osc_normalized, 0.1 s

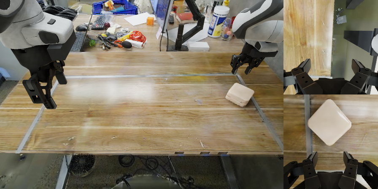R 656 -452 118, 0 0 -100, -3 100 0, 55. L 326 251 311, -1 -1 -100, -100 -2 1, 85. Camera 13 26 626, 70 0 -72, 0 -100 -1

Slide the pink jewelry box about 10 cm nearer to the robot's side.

done
